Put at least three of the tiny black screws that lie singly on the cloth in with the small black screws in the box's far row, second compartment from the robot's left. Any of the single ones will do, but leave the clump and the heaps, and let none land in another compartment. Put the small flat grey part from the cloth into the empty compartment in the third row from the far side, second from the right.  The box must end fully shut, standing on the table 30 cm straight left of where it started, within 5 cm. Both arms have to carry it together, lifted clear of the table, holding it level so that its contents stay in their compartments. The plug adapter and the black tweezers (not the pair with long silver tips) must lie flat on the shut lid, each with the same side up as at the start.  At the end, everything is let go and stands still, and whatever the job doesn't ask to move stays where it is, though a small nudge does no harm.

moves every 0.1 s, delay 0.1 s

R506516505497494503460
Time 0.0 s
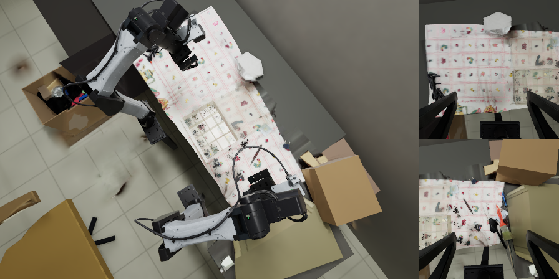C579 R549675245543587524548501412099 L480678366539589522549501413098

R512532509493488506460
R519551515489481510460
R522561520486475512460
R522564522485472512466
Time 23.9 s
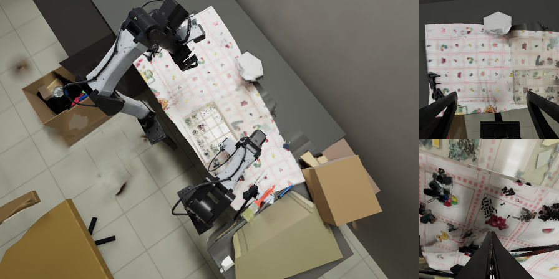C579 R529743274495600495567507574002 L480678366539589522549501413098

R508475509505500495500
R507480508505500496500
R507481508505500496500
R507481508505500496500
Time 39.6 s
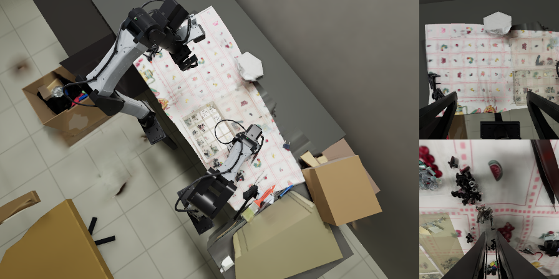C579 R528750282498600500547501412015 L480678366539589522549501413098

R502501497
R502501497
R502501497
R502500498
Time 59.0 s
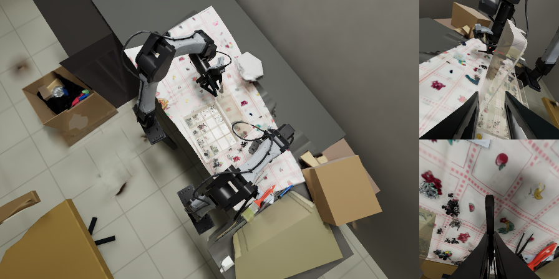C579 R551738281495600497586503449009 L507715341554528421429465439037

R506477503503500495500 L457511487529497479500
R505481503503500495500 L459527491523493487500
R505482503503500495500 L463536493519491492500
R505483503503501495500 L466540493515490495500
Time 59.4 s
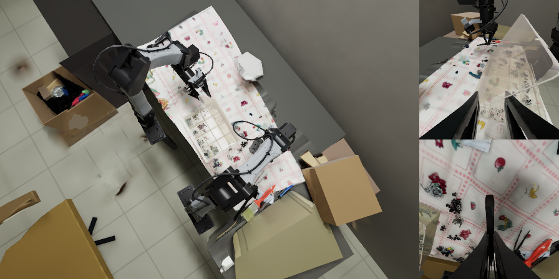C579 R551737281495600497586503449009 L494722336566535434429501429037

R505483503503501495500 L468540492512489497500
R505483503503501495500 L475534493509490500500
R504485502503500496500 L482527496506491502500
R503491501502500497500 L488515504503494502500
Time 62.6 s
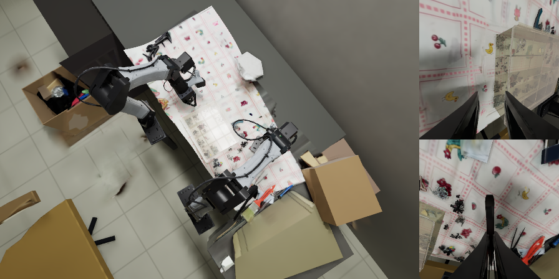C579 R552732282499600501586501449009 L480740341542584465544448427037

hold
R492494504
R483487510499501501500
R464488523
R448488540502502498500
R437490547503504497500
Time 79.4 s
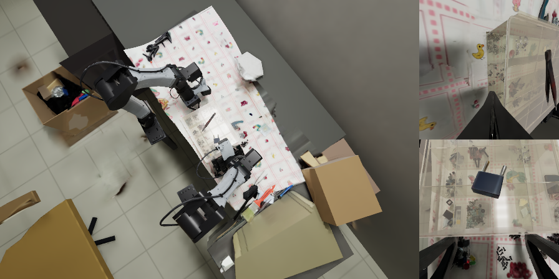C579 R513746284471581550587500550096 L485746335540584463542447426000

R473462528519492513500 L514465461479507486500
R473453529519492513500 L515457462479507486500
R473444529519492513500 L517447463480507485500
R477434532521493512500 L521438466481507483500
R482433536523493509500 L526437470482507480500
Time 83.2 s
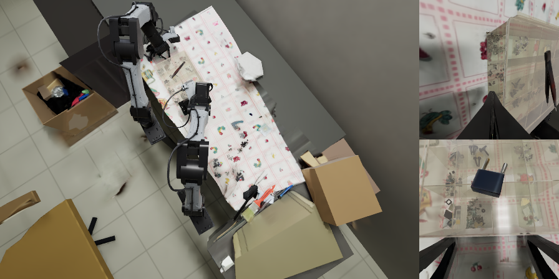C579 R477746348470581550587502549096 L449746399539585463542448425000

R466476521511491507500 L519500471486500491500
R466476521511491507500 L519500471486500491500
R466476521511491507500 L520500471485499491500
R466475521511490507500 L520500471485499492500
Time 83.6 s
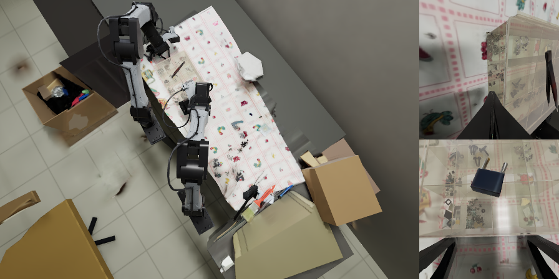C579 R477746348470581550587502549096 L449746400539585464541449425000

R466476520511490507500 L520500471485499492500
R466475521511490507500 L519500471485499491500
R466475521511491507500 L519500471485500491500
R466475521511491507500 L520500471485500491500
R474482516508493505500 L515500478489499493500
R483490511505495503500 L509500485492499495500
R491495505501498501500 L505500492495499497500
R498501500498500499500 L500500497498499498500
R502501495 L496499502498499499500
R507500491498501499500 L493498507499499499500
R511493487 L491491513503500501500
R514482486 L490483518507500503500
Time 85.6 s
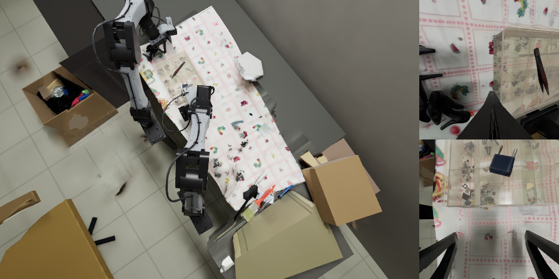C579 R478740338469585543586506551096 L445736404531592476546464419000

R511474510507503499500 L497487508506500502500
R511473510507503499500 L497487508506500502500
R509476509506502499500 L498488507505500501500
R506484507504502499500 L499490505504500500500
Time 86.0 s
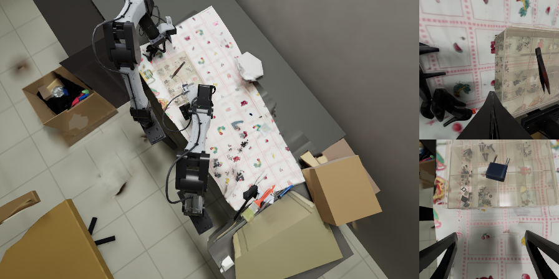C579 R480735340470583548587503550096 L444734406529593479546467418000

R503495502 L499494502
R502502499 L499498500
R501503499 L500500500
R501503499
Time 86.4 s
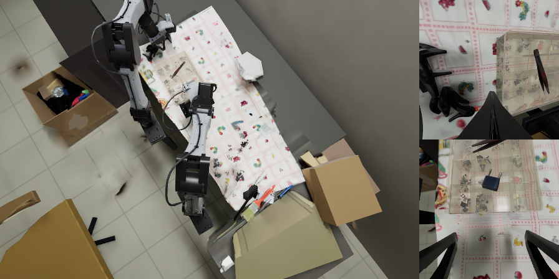C579 R480733341470582549587502550096 L444733406529594481546469417000

R502503499
R501503499
R501503499
R501503499
R501502499
R500502499
R500502499
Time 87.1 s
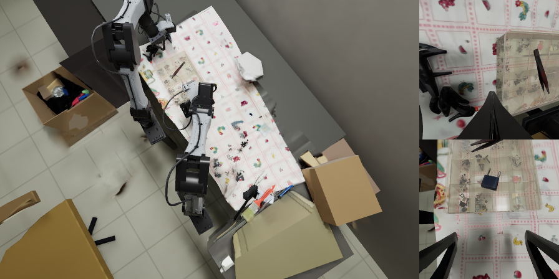C579 R480733341471582549587501549096 L444733406529594481546469417000

R500502499
R500502499
R500502499
hold
R500502499
hold
R500502499 L500500500500500500540
L500500500500500500540
L500500500500500500540
L500500500500500500531
L500500500500500500521
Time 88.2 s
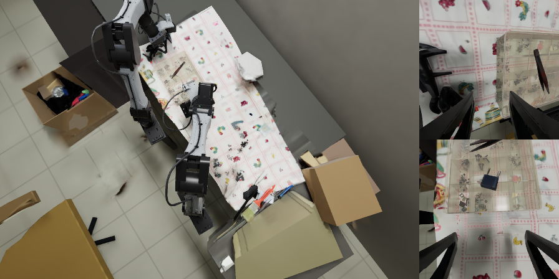C579 R480733341471582549587501549096 L444733406529594481546469417064

L500500500500500500506
hold
hold
hold
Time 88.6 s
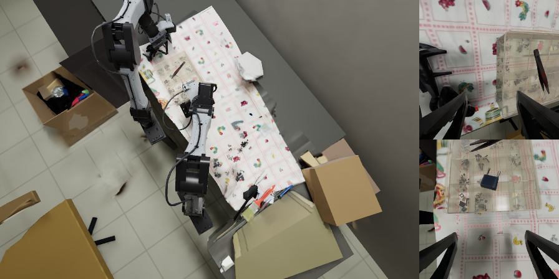C579 R480733341471582549587501549096 L444733406529594481546469417070

hold
hold
hold
hold
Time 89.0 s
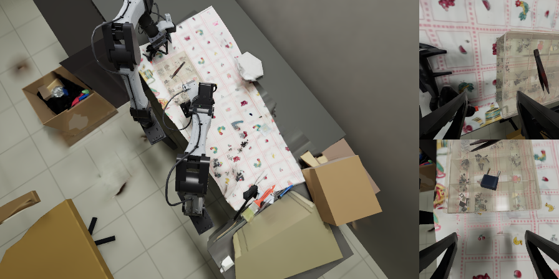C579 R480733341471582549587501549096 L444733406529594481546469417070

hold
hold
hold
hold
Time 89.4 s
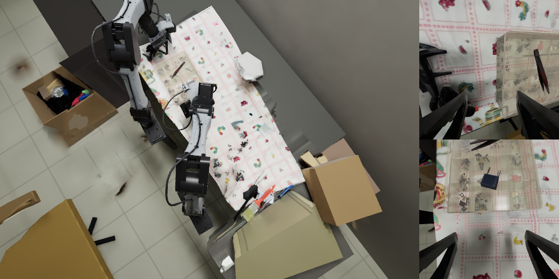C579 R480733341471582549587502549096 L444733406529594481546469417070

hold
hold
hold
hold
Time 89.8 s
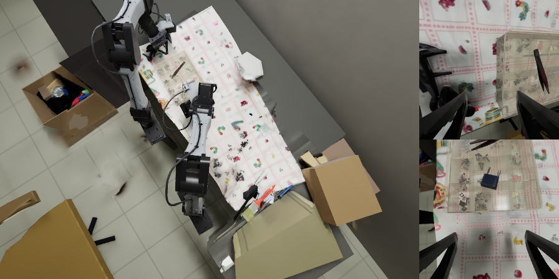C579 R480733341471582549587502549096 L444733406529594481546469417070

done
